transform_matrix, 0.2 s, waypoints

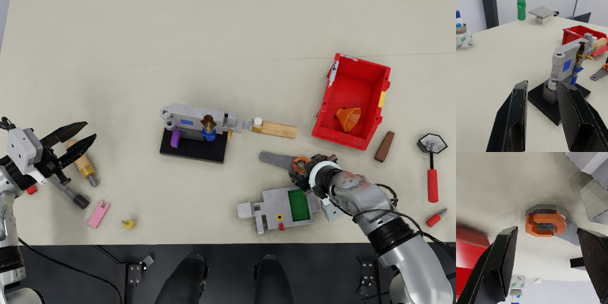R 333 -144 24, 40 28 -87, -58 82 0, 51. L 322 247 183, 69 -72 -11, -72 -69 2, 24. Camera 137 -6 823, 26 2 -97, 8 -100 0
right matrix: -0.712 -0.578 0.399 0.333 -0.506 0.816 0.278 -0.144 -0.486 -0.004 -0.874 0.024; gripper: 0.051
left matrix: 0.087 -0.722 0.686 0.322 -0.066 -0.691 -0.719 0.247 0.994 0.017 -0.107 0.183; gripper: 0.024

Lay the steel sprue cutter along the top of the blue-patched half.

right matrix: -0.716 -0.571 0.402 0.336 -0.497 0.821 0.281 -0.142 -0.490 0.001 -0.872 0.017
left matrix: 0.085 -0.723 0.686 0.322 -0.065 -0.691 -0.720 0.247 0.994 0.017 -0.106 0.183
